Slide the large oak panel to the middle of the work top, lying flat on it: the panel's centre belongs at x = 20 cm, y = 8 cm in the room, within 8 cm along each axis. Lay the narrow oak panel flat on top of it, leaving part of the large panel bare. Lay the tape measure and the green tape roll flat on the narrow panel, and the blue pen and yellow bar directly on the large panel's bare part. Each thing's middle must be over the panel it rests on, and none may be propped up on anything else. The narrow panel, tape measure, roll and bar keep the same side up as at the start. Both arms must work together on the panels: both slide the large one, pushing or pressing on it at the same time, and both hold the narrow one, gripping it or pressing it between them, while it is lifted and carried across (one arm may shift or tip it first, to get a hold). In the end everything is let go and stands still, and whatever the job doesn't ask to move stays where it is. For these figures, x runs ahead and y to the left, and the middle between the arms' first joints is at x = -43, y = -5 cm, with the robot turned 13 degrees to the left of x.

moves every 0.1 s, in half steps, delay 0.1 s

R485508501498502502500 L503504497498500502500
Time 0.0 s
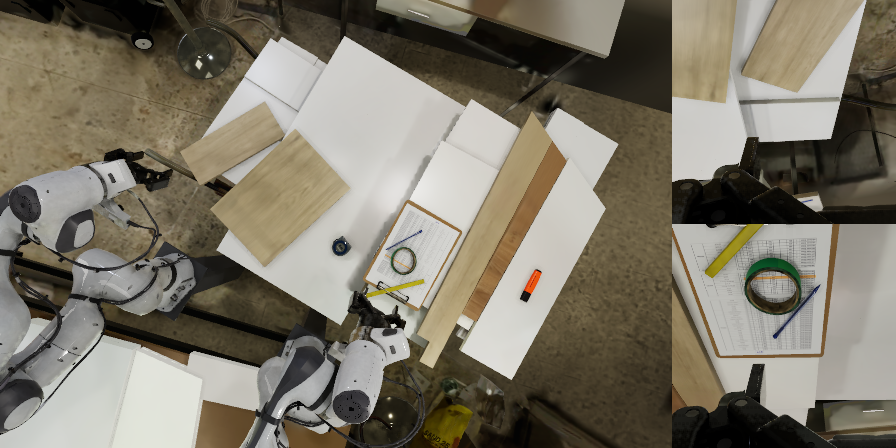C587 R533730213527587542414502551088e441688092 L381730305523587544415496552088e313689169

R470516504495502503500 L506510491
R451524507490502506500 L514520483493502505500
R441528507490504508500 L519528478488504506500
R437530508488506508500 L522530476488504508500
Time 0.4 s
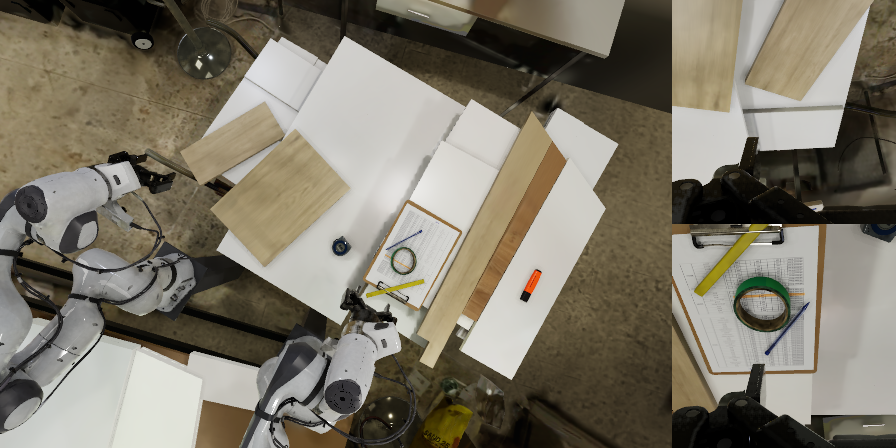C587 R527734214524590537415501553088e441689092 L382733303521589541416496553088e313689170

R439530509490506508500 L521528478488504506500
R439532507490504508500 L522530476488504506500
R441532507490504508500 L520532476488504508500
R441534509488504508500 L522532476488504508500
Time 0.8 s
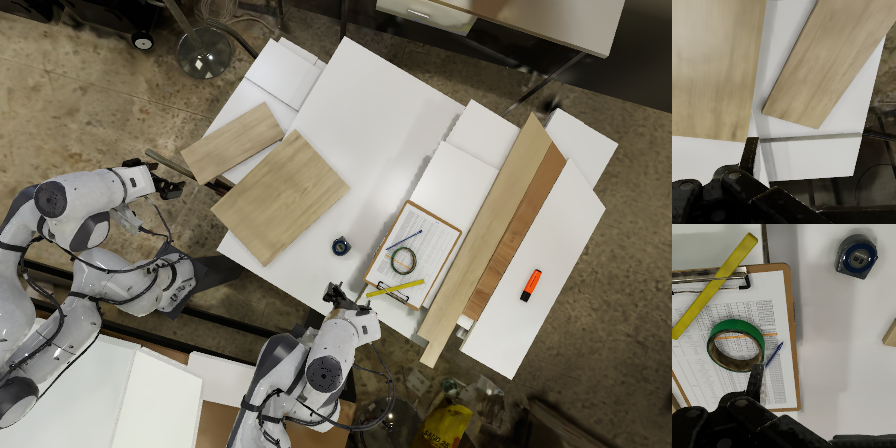C587 R514740215520594529417501556088e441689092 L386739298518593532418496557088e313686173

R441534509488504508500 L520532476488504508500
R442534510488504508500 L519532478488504506500
R441534509488506508500 L519532478488502506500
R441536509490506508500 L519534478488502508500
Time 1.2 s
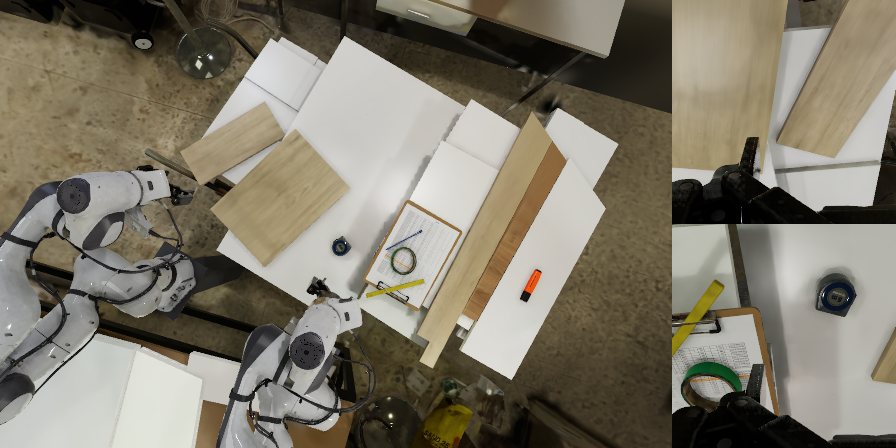C587 R502748217516597520419501558088e443687093 L390746293514596524420497559088e314682177

R442536510490504508500 L519534478488504508500
R443536508490504510500 L519532480488504508500
R442538510490504510500 L519532480490504508500
R442538511490504510500 L517532479490504508500
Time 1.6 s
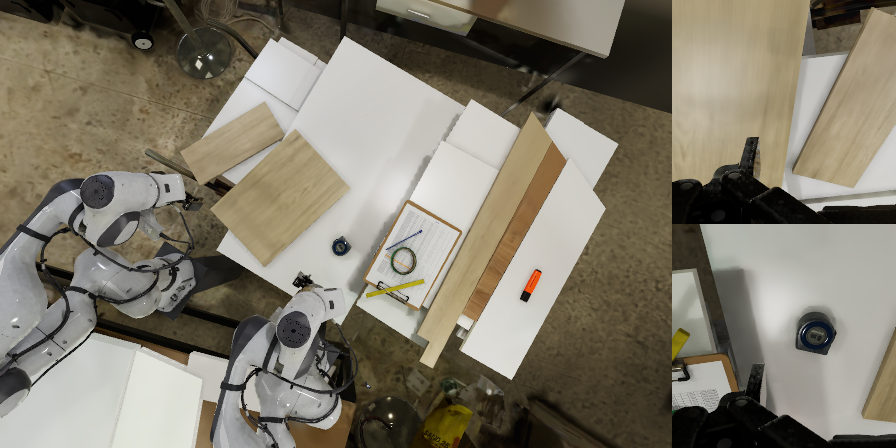C587 R490756218510599512421501561088e445683096 L393753288509598516421497562088e316678182

R442538510490504508500 L519534478488504508500
R444540510490506508500 L517534479488504508500
R444540510490506508500 L519534480490504508500
R444540510490504510500 L519532480490502508500
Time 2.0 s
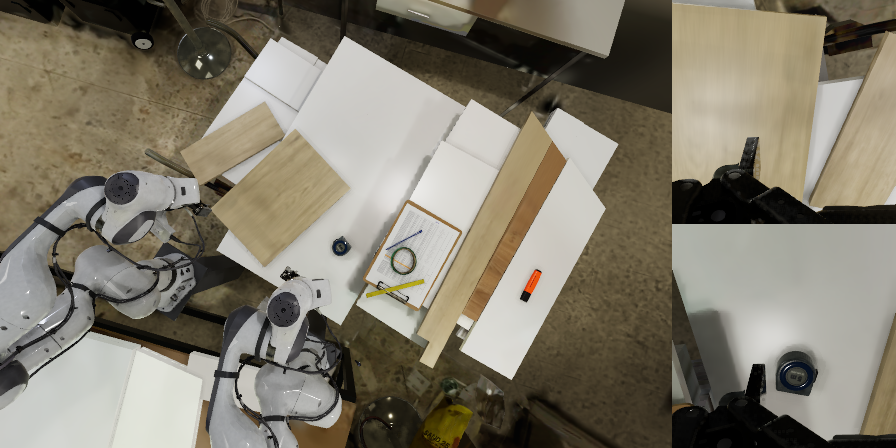C587 R479764219504600504423501564088e449677101 L396760284503600508424498565088e319673188

R444540510490504510500 L519534480488502508500
R446542510490504508500 L519534482488504508500
R446544510490504508500 L519534482490504508500
R446542510491504510500 L519534482490504508500
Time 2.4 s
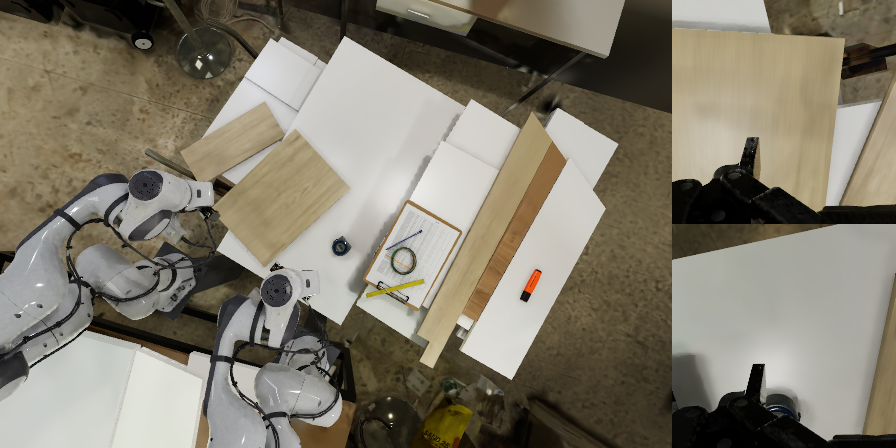C587 R468773220498600496425501566088e452671109 L400768280497600500426498567088e324668194

R446542510491506510500 L519536482490504508500
R446544510492506508500 L518536484490504508500
R444546510490504508500 L518536484490502508500
R446544510491504510500 L517534481490502510500
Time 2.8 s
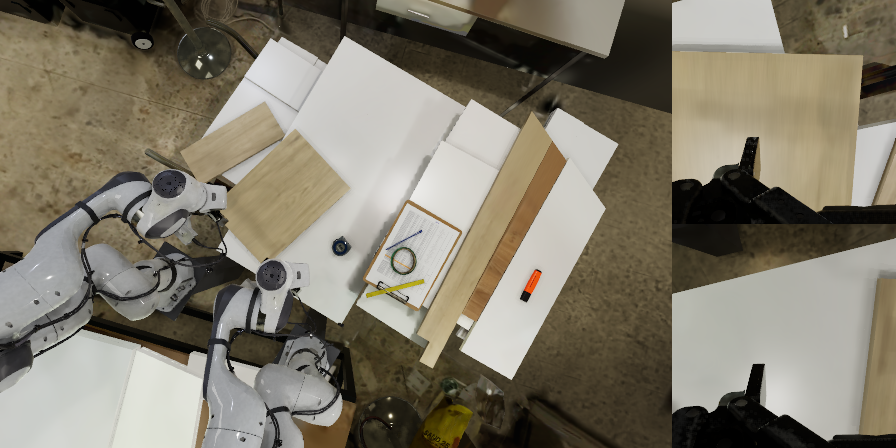C587 R457782222491599489427501569088e456666120 L403775276491599493428499569088e330664202

R448544511491504512500 L519534482490504510500
R449546509491504510500 L519536482490504508500
R451544507490504508500 L516534483490502508500
R468528507495502505500 L510522492495502505500
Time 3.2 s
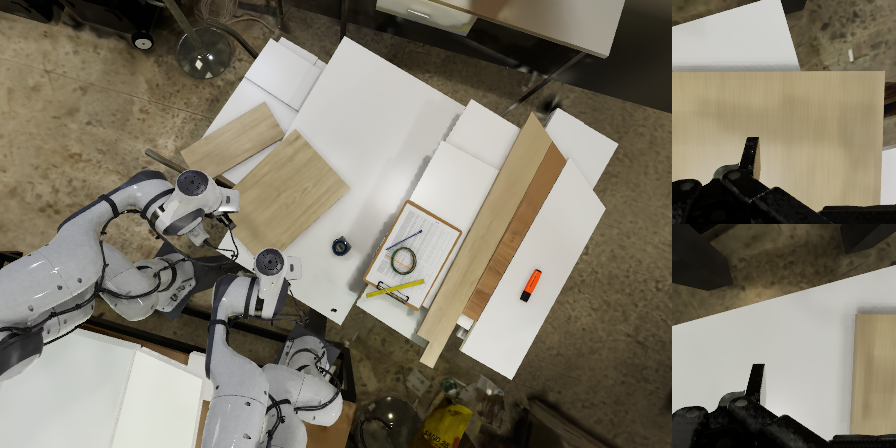C587 R447791223483597482429500571088e460662133 L406783272484598486430499571088e337661209

R476520507497502505500 L510514494497502503500
R476520505497504505500 L508512494495502503500
R472524504495502505500 L507516489495502505500
R478520507497502503500 L508514494
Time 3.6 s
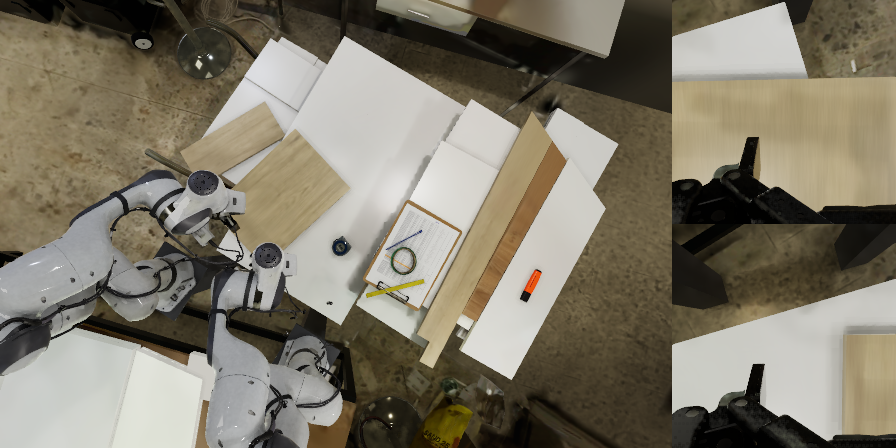C587 R441796223479595479430500572088e462661141 L407786270481597483431499572088e341660213

R487510505 L507508495
R489510502500502502500 L503506497498500502500
R487510501497502503500 L503508497
R487512503 L505508497
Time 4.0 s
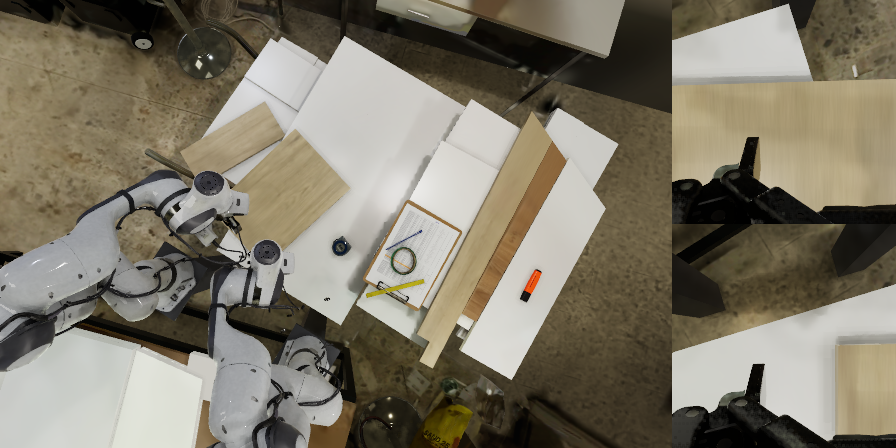C587 R439799224477595478431500573088e464661146 L408788269479596481431499573088e344660216

R487510505498500502500 L505506495498500502500
R487510503 L503506495
R491508502498500502500 L503506497
R497504503 L504502499
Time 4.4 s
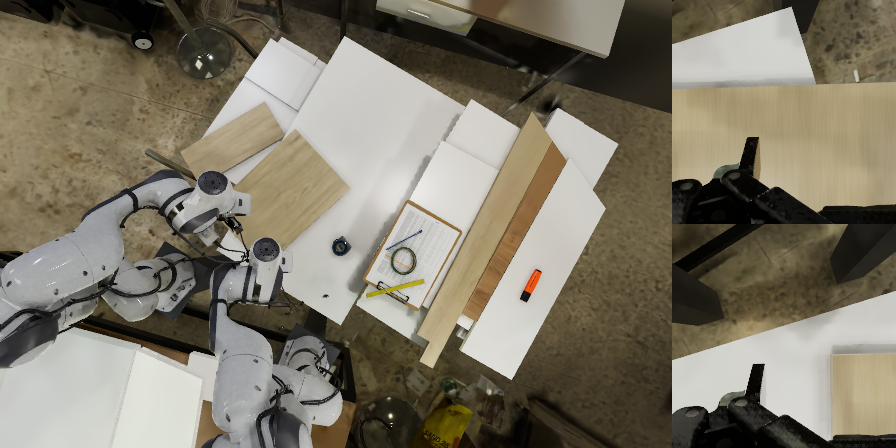C587 R436801224476594477432500573088e465661150 L408789269478596480431500573088e345660217

hold
hold
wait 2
R495504503502500498500 L499504504500506500500
R490506506 L496508509500512498500
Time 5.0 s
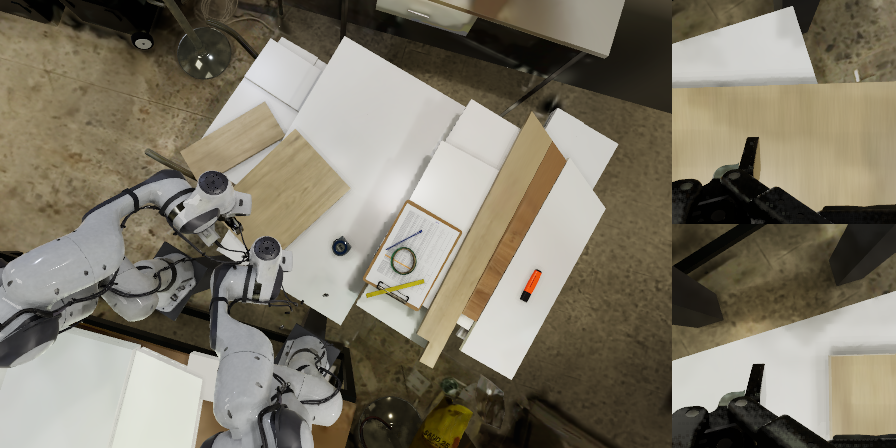C587 R436801225475594476432500573088e465661152 L408789269478596480432500573088e346660217

R478514514505500495500 L489518520501522496500
R471518520505500495500 L486524527503530495500
R466520523506500493500 L483530531503534495500
R468520522506500493500 L483528531504536493500
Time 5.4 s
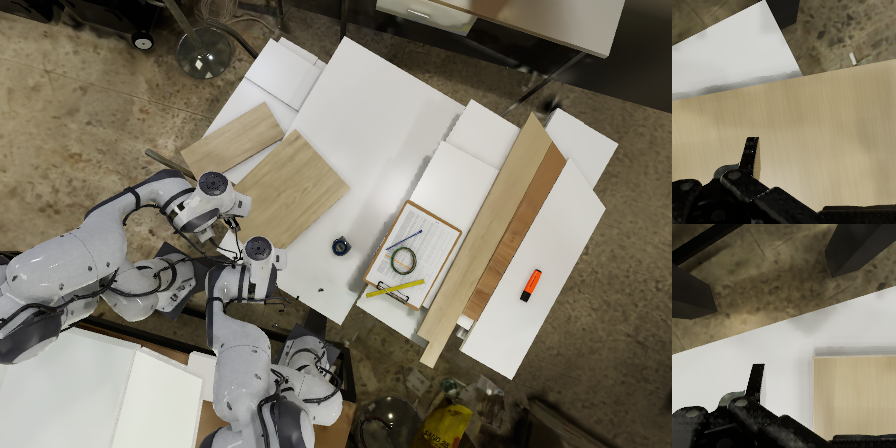C587 R432803227478595479431500573088e466661155 L407793273478596485446501584088e347660219

R470518524506500493500 L482528533504536493500
R468518522508500494500 L480528532506536493500
R468520524508500494500 L483528531503536495500
R468520522506500493500 L483528531501536494500
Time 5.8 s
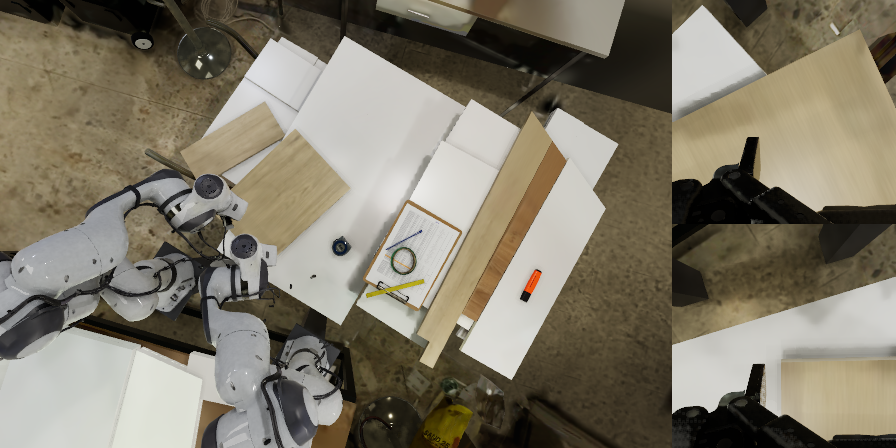C587 R425807232482597483431500572088e468663163 L404798279480598493471501596088e347660221

R466520523506500493500 L482528533502536492500
R470518526506502493500 L482530533502536492500
R468520524508502494500 L481530531502536492500
R468520522508500494500 L483528531499536494500
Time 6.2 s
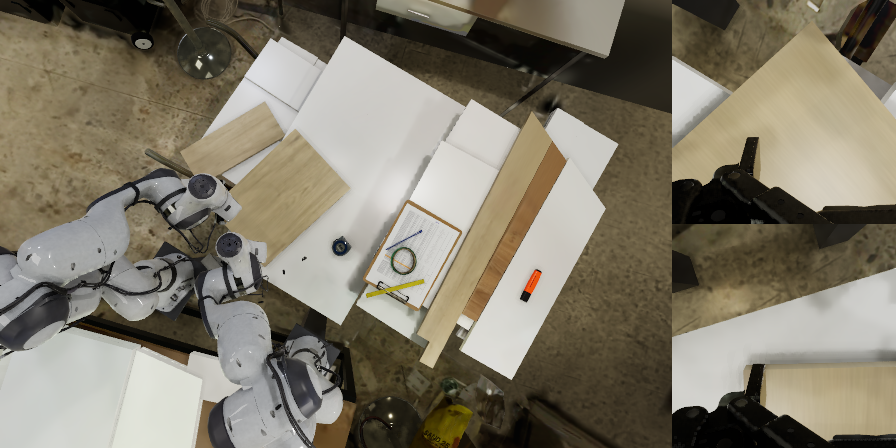C587 R419811237487598488431500573088e469665172 L401804285484599499497501600088e349660224

R468520524508500494500 L483528531499536494500
R468518524506500491500 L485528531500536492500
R468518524506500493500 L485528531500536492500
R470518524506500493500 L483528529497536493500
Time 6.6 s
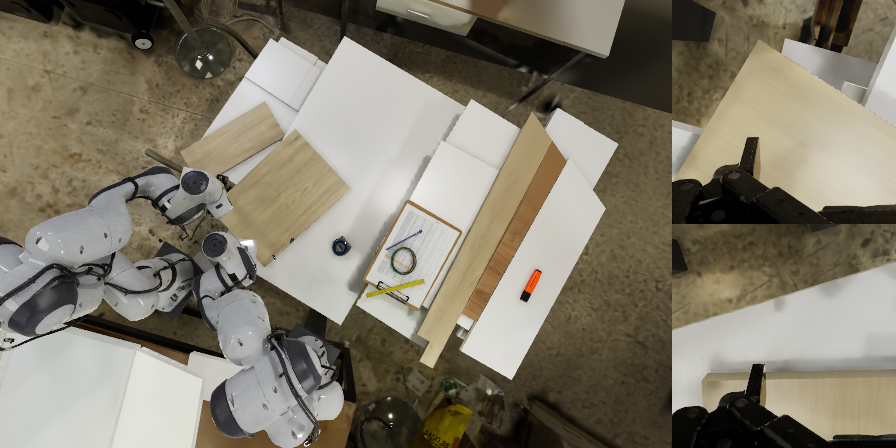C587 R412815241492599492431500572088e469668180 L398810291490599502524500597088e352660230

R470520524508500494500 L483526529497536493500
R468520525508500494500 L485528531497534493500
R467522521508500494500 L485528531495534493500
R472522524506500493500 L485528531495536493500
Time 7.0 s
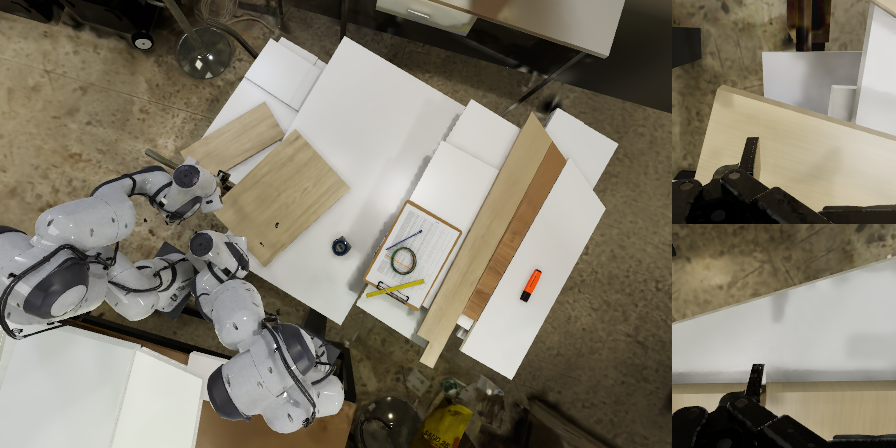C587 R406819245496600497431500572088e466673186 L395815297495600502549501587088e356661236

R479528522506500493500 L489528528495534493500
R483534521 L491528523497532493500
R494536517 L495538515499522496500
R499536514 L497546512498514498500
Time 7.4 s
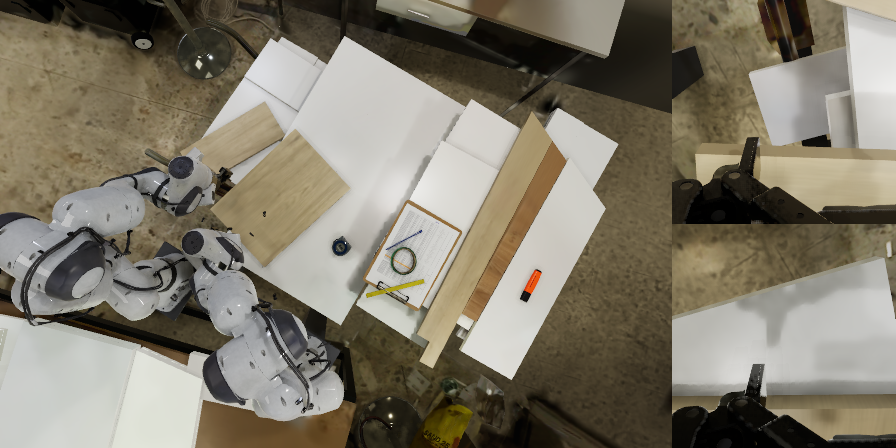C587 R402824249500600499430501572088e462677192 L393821302499600500567500574088e361663242

R502526509 L504546501498506500500
R499518504 L508536500
R503506507 L510516492
R509500512 L511504488
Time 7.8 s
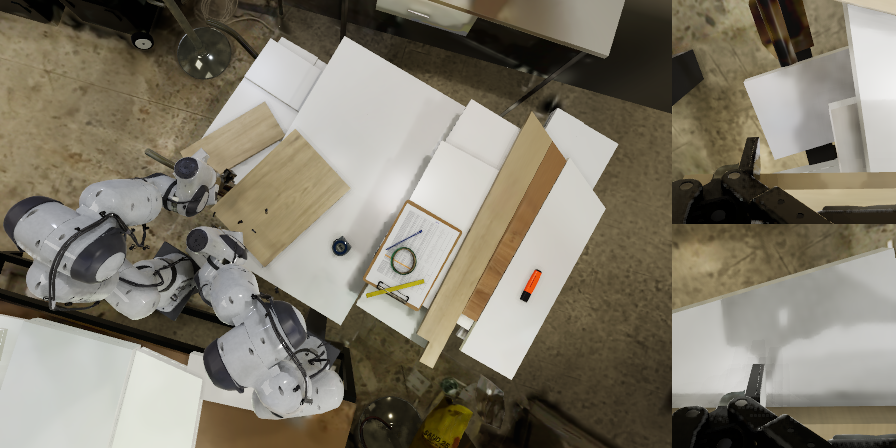C587 R403830251500600499431501572088e461680196 L393830302500600499571501571088e369668250

R517498514 L517498489
R522500513 L522498495
R534500514500498500500 L532498505502498500500
R547498517502496500500 L541498511500496500500
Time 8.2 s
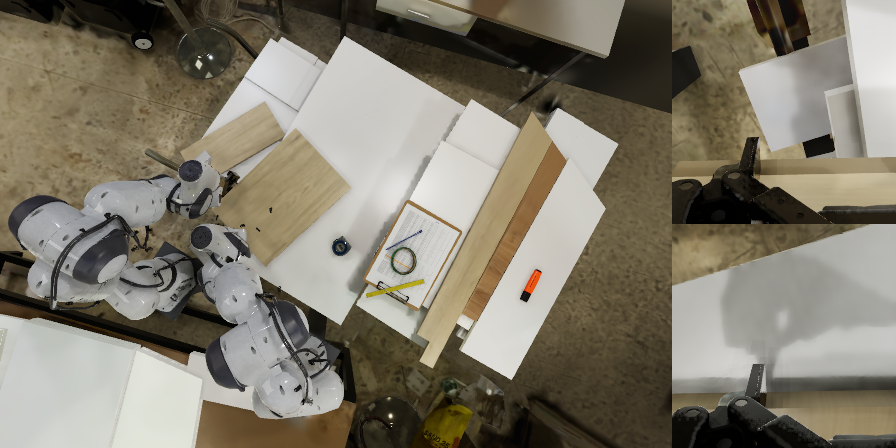C587 R407830253500600499430501572088e462680196 L397830301500600500571500571088e371668250

R563498522502494500500 L552500516500496500500
R567496521 L553502518500494500500
R567498523500494500500 L555502519
R567498523 L555502519498496502500
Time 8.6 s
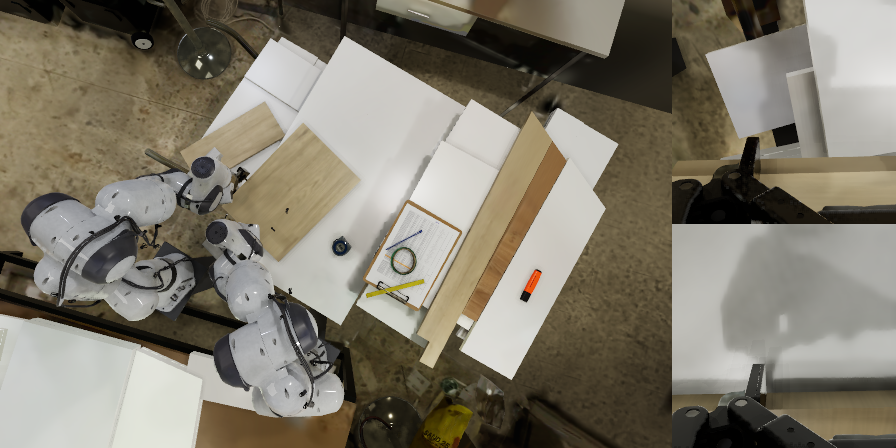C587 R419830257500600500428501569088e467679196 L407830305500600501568499573088e375670251

R564498525502496500500 L555500521498494502500
R564496525502494500500 L554500523500494500500
R562496524500494500500 L553500520
R564496525500494502500 L553500520500496500500
